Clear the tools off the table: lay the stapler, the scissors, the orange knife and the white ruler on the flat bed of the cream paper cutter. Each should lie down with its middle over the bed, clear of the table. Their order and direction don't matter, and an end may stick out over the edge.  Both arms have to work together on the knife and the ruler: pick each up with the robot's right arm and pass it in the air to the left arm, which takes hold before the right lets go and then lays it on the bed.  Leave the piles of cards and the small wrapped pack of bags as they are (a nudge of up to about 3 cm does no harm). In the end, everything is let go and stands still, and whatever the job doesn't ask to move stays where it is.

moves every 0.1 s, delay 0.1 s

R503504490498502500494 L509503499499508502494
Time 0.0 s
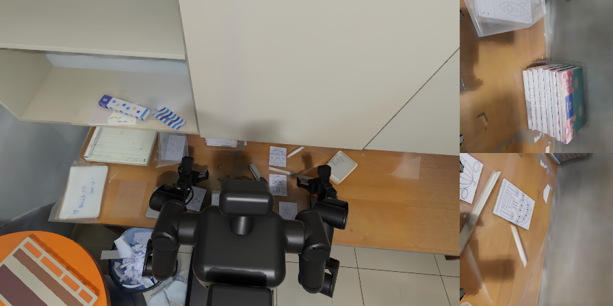C560 R598773379485557580598500519107e585767263 L463776388519557580597498478107e437770275

R506509479496505500494 L519506499498516503494
R509512472494507500488 L522508499497519504489
R509512471494507500491 L522508500497519504492
R509512471494507499487 L522508499497519505489e458487526
R509513470493507499491e495488475 L522507499498519505493e459484529
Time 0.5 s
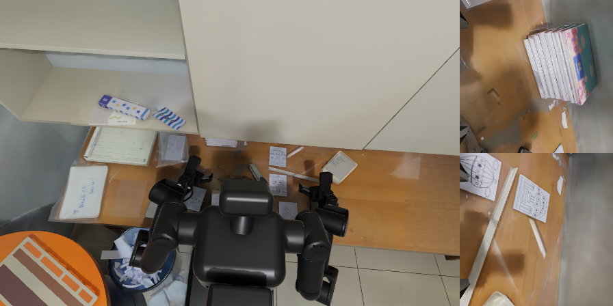C560 R601777368492563577599501510094e581765256 L473779387538562569587501451095e424767283

R509512470494507500487e495487476 L519507500498519505490
R511512469494507499491 L522508499497519504493
R510513469493507500487 L522507500497519504489
R509512470493507500491 L522507500498519504492
R509511471494507499487 L521507500498519504489e477478539
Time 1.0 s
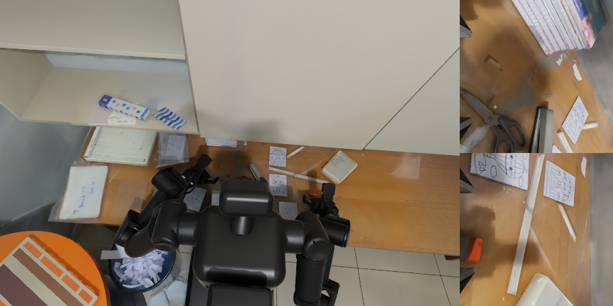C560 R605784353501571570600501498076e576759245 L484783386553568550565504424081e408759299

R509512470494507499491 L521508499498519505493e482478540
R509512469494507500487e491483479 L521508500498519505490
R509512470494507500491e494481479 L522507500498519505493
R508507480496504499494 L521507500498519505489
R503502492 L522507500498519504492
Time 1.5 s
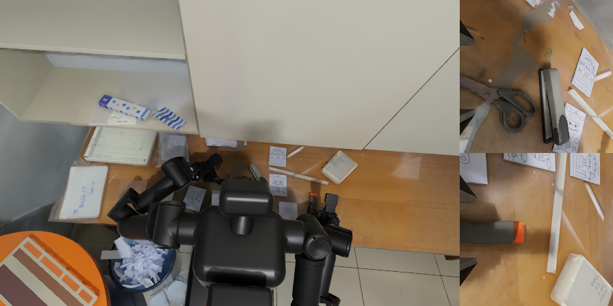C560 R609789340508578562599500487059e571753236 L496787384561574526535504407068e402750317

L512504502499511503495
L511504502499510503493
Re509494496 L513504500498512502493
Re512493494 L514504500499511502495
R504501498 L508502501500506502500
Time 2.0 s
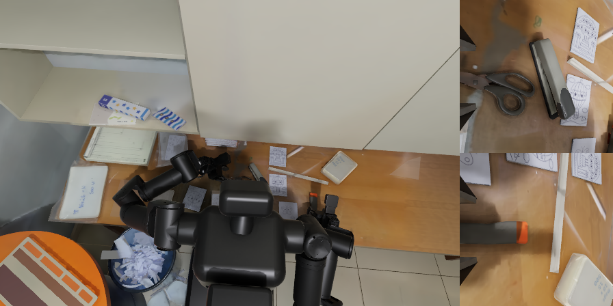C560 R609789339508578562599500486058e572751235 L503790383562578509512502401057e405746329

L507502500499505501493
L507502500499506501493
Re513492495 L507502501500506501495
Re515490493 L506502501500505501500
R504500497 L505502500499505501500
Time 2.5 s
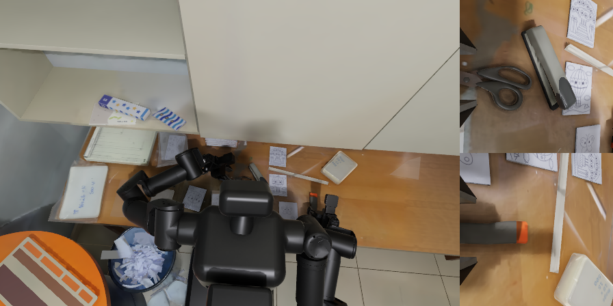C560 R609789339508578562599500486058e575749233 L506791383561580502502501400050e407744335

L506501500499505501500
L506501501500504501500
Re514489494 L504501501500503501500
Re514490494 L502500500
R503501498
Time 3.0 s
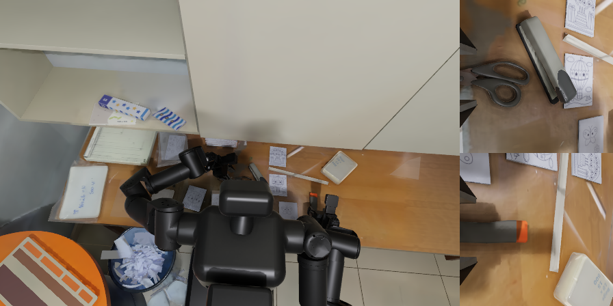C560 R609789339509578562599500486058e577747232 L508792383559581497495499400050e409744338

hold
R498500501
R498500501
hold
hold
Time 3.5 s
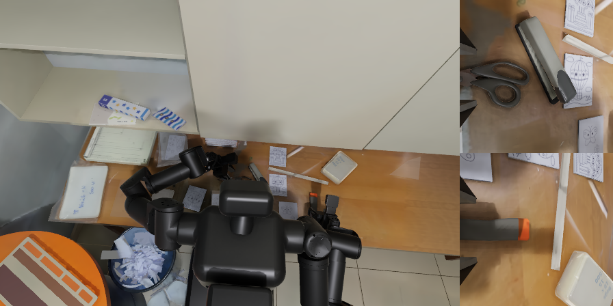C560 R609789339509578562599500486058e579746231 L509792383559581497495500400050e410744338

hold
hold
hold
hold
L503509500500499500500
L507519500500497500500
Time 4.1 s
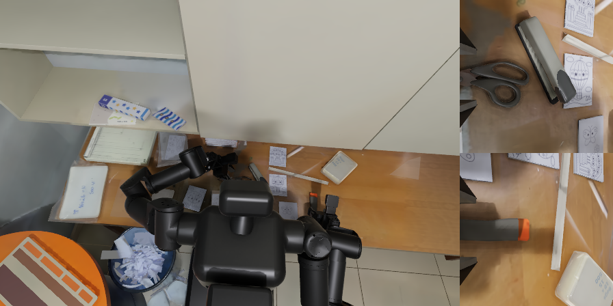C560 R609789339509578562599500486058e579746231 L509792383559581497495500400050e410744338

L507524498
L506524497
L503519499
L502514498
L501507500500499500460
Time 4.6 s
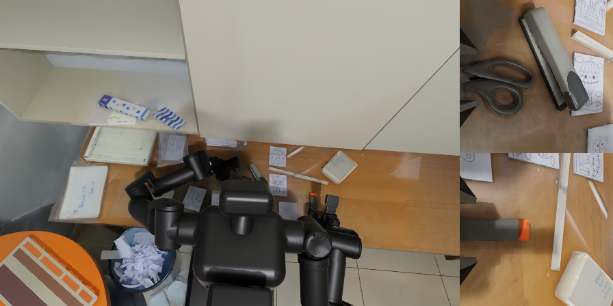C560 R609789339509578562599500486058e579746231 L512801383559581498498500400050e413748337

L500503499500499500460
L500501500500500500460
L500501500500500500475
L500501500500500500475
L500501500500500500475
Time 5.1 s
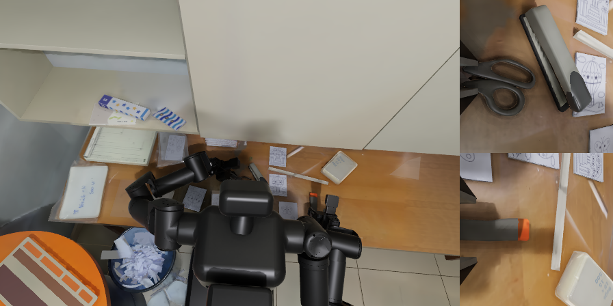C560 R609789339509578562599500486058e579746231 L512802383559581499498500400025e412748336

L498491500
L496481500
L482471502
L470467503
L461467505
L460466504
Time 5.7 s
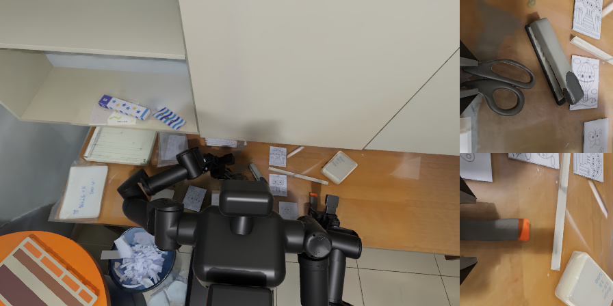C560 R609789339509578562599500486058e579746231 L503792383559581498498499400025e406742335

L460467505
L461469504
L477482502
L492494501
L501499498
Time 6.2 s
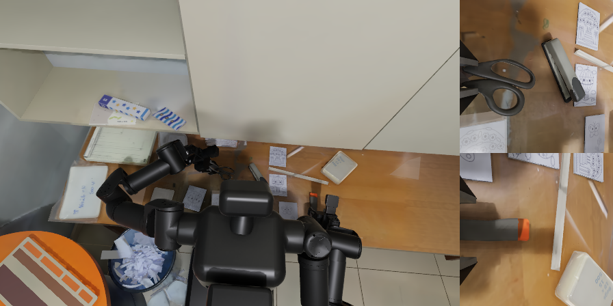C560 R609789339509578562599500486058e579746231 L487779385559581499498500400025e394731329

hold
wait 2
R500510504500501500500 L486500503500495500490
R501521509 L473500506500490500490
R498527511500501501500 L465500509500487500490
R498526510e515499503 L465500508500488500490
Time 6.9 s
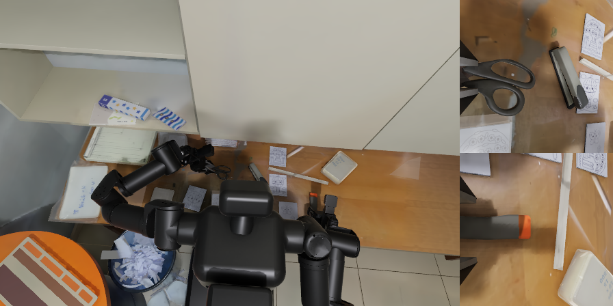C560 R610795341510578562599499485058e580746232 L481779386559580504507500400025e391728325

R497521507e517495501 L463500509500488501490
R499517502 L462500509500487501490
R498509500499500501460 L462500509500487500490
R499503500499500500460 L462501509500487501490
R499500501500500500460e513492498 L461502509499487501490
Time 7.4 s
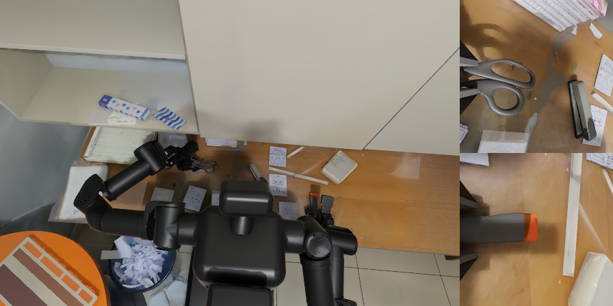C560 R610802343510578561599500484040e584746232 L463778391557580517529500404025e384717316

R499500502500500500468e516489497 L462501508499487501490
R500501498499500500468 L461501509500487501490
R498492501500500500468 L462501508500487501490
R496484504 L461502508500487501490
R496478507e512497503 L462502507499487501490
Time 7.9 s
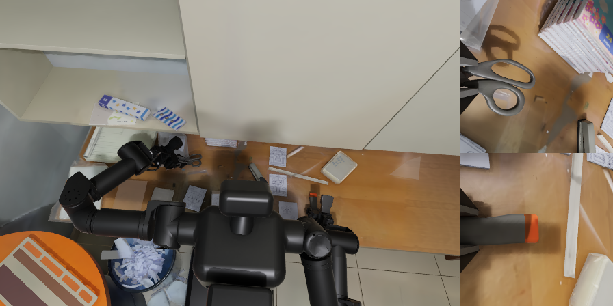C560 R609801343510579561599500484033e587745232 L445777396552580530550500414025e381701311

R489477513502499499490e516502509 L463502506499488501490
R482477517501497499490 L466502507500489501490
R482482516 L475502505500492501490
R480486517503493498490 L477500505500492500490
R471491515503488498490e531488505 L474499506500491500490
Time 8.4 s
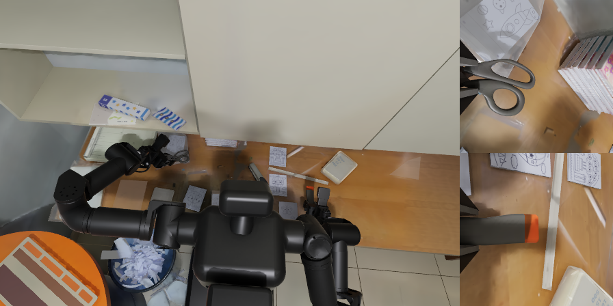C560 R603792349508578562599500487033e591749238 L430778400545580538565500424025e381691309

R468493513502487498490e533485505 L474500506500492501490
R468498508501486498490 L472500507500491501490
R464498509502484498490 L466499508500488500490
R461499508502483498490 L461499509500487500490
R461500508502483498490 L461499509500487501490
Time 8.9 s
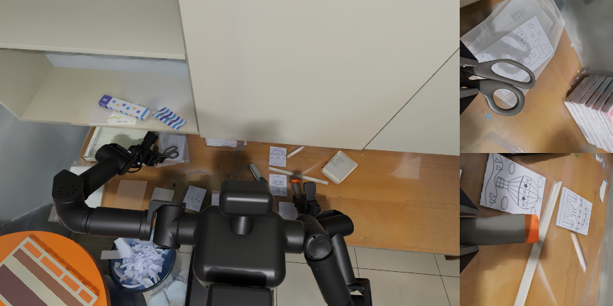C560 R588789356496575566599495511033e604745242 L416778403538581545578499437025e381688307

R461500509503482498490 L462499509500487501490
R461499509503482498490e533490527 L462499509500487501490
R462500508502483498490 L462500508500487501490
R464500508502483498490 L462500508501487500490
R463499509502483498490 L463500508500487500490
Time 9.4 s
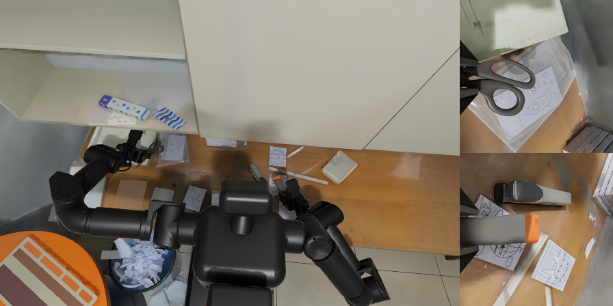C560 R569788361479572566591489540033e617742254 L397777408526581553590500456025e381688307

R463499509502483498490 L462499509500487500490
R464499509503483498490 L463498510501487500490
R465500509503483497490 L463498509500487501490
R465500508503483497490 L464499509500487500490
R465499509503483498490 L463498510501487500490
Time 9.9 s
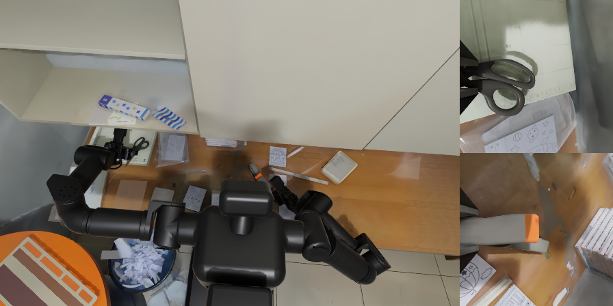C560 R551787367463570561574482565033e625743273 L379777412513581557598500478025e381691308

R465500509502483498490 L462499509501487500490
R466500509503483497490 L464498509500487500490
R467499509503484497490 L464497509500487500490
R466500508502484498490 L464496511501488500490
R466500509503484498490 L463497510501487500490
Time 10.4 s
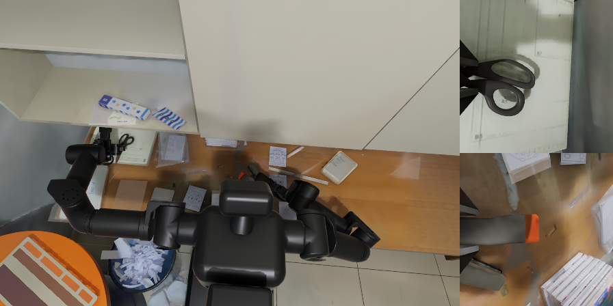C560 R533786372448569551549476584033e625746294 L361777416500581558600500500025e381700311

R467501509503484497490 L464497510501487500490
R467501509502484497490 L464498511502487500490
R467500510503484498490 L465500512502488499490
R468501510503484498490 L469508510501491499490
R469503509502484497490 L473512511501493499490
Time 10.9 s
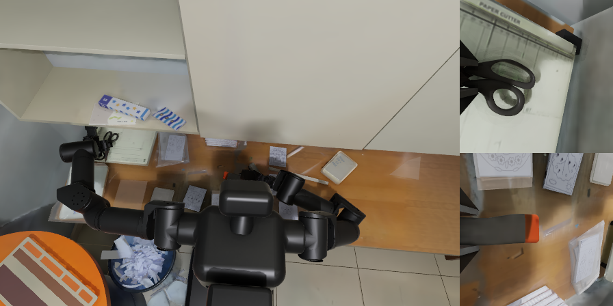C560 R515785377438569537520469593033e618747313 L342778421487581557598501521025e384713318

R469502510502484497490 L482514507501496499490
R469501510503485498490 L490512506
R469502511503485498490 L494507502500499500519
R469503510502484498490 L498503501500499500519
R471501510502487498490 L502489490500500500527
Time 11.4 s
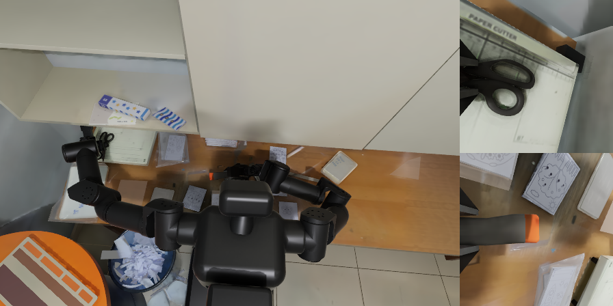C560 R498785382433571520489463592033e609745330 L335784424485581557597500526032e388718326

R476500509501490499490 L504482482500500500516
R481500506500492500490 L500482480499500501509
R477490503 L504482476498500501513
R469480498 L504479473499501501511
R478484497 L501485478498501502508
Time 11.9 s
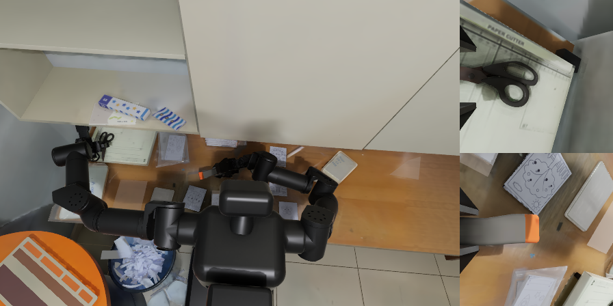C560 R484781385433573512474462589033e598743341 L338773416486579559596497526058e382709315

R494495499 L499502485496500502500
R503504501 L501506494
R503504501 L499502498
R503503501
R503503500
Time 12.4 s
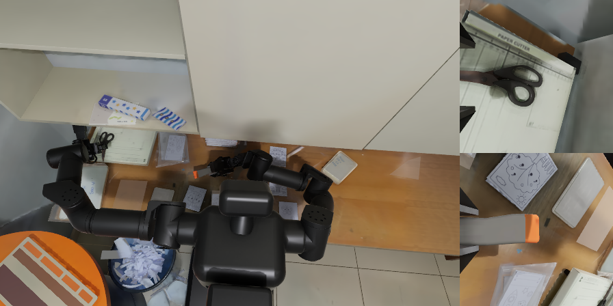C560 R480778384432573512474461588033e594742344 L338771412485580557597499526063e381699311

R502503501
R501502500
hold
hold
hold
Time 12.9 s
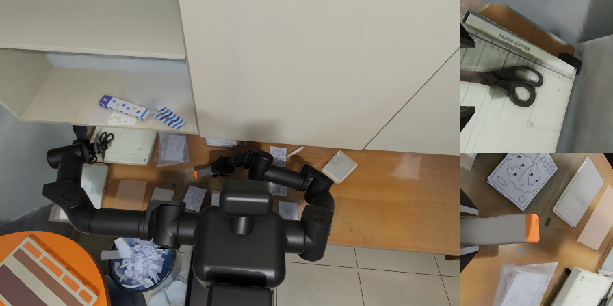C560 R480779385432572512475462589033e594742343 L337772412485581557597500526063e381699311

hold
L502500501500501501500e500500500
L508500504499504503500e500499500
L518499508499509504500e500497499
L529499511499513506500e500495498
L538501512498517508500e500494497
L548501513499521509500e500493496
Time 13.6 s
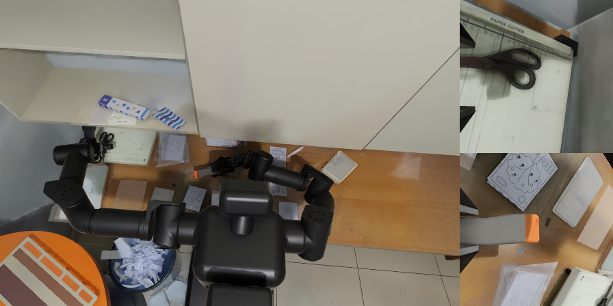C560 R480779385432572512475462589033e594742343 L345772414486581558599508512063e380697310

L557501511499523509500e500492495
L566503506499526509500e500491494
L573502502500528509500e500490493
L580504495500529509500e500490492
L587504488501530507500e500491491
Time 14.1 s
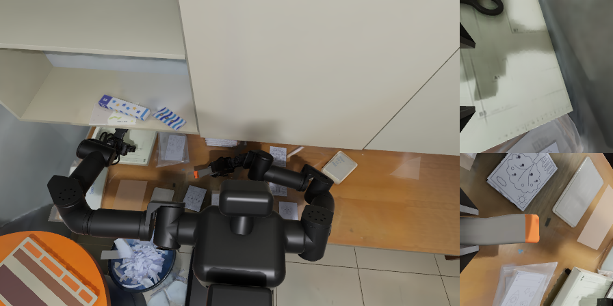C560 R480779385432572512475462589033e594742343 L376773417498580560591526469063e380693307

L591503480502531505500e500491490
L592502472502530503500e500491489
L592500464503529502500e500492489
L590497459503528500500e500492489
L585494455503527498500e501493489
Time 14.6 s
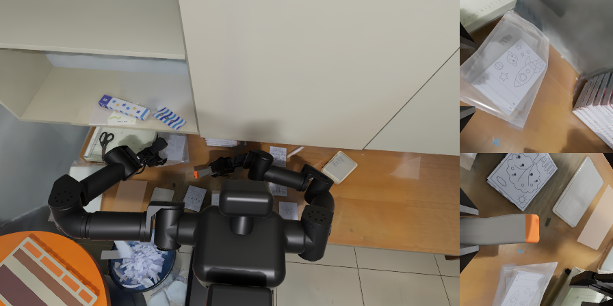C560 R480779385432572512475462589033e594742343 L421774403524578558561535429063e380689302

L578491453503524497500e501494489
L569489454503521497500e501496490
L560487458503518496500e501497491
L548488464503515496500e501497493
L534491473502511497500e500498495
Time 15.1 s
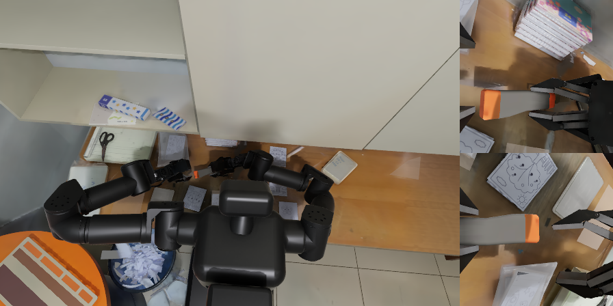C560 R480779385432572512475462589033e594742343 L456770380548573549532537413063e380686298

L520494484501506499500e500499497
L508497494e500500499
L502498499
hold
hold
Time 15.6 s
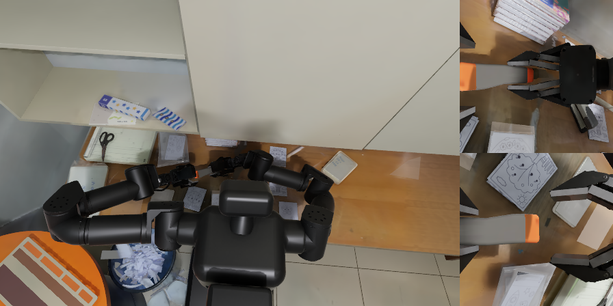C560 R480779385432572512475462589033e594742343 L463768374553571546525538411063e380687297

hold
L506507505
L511515510
L516518512
L516519513
L514516511
L511514509
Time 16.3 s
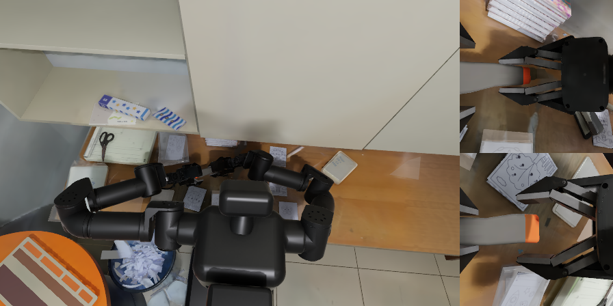C560 R480779385432572512475462589033e594742343 L469775379553571546525538411063e380697305

L506508505500500499460
L502503501500500499460
L500501500500500500460
L500501500500500500463
L500501500500500500463
